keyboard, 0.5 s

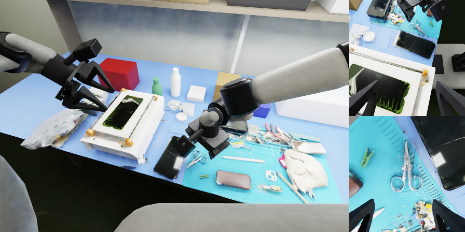R 94 454 306, 0 100 0, -62 0 79, 71. L -172 279 338, 70 71 1, 0 1 -100, 69. Base. Camera 511, 0 71 70, 100 0 0

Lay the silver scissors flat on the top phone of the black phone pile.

R> a1 f16 q2 l1
